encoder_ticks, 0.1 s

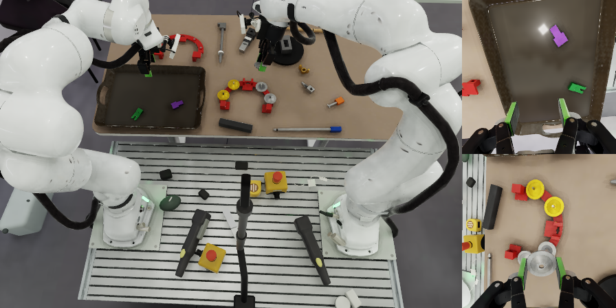R joints 12 12 19 -108 18 111 -70, 459 -61 132, -28 23 -93, 96 13 -26, 45. L joints -10 -21 -2 -140 2 118 81, 416 329 153, -3 4 -100, -100 2 3, 61. Camera -313 9 1073, 41 2 -91, 4 -100 -1
2188,2179,2261,820,2247,3313,1248,45,1936,1812,2023,456,2073,3394,2970,61

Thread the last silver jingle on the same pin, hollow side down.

2215,2146,2271,755,2150,3391,1200,5,1947,1798,2010,435,2105,3412,2945,61
